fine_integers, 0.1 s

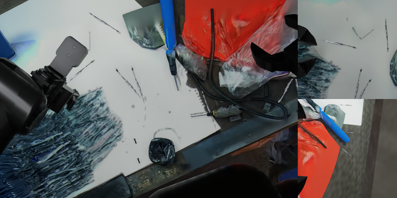R 374 -335 183, 79 21 -57, 27 -96 1, 94. L 449 127 84, 22 -18 -96, -86 -51 -10, 23. Camera 141 44 1071, 21 -9 -97, -39 -92 0
37412,-33487,18317,-26607,-3716,-13902,9440,44919,12652,8361,26554,-15357,4351,2302

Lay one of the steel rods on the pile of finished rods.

37413,-33487,18317,-26607,-3716,-13902,9440,47323,11850,6999,26290,-16807,2275,2259
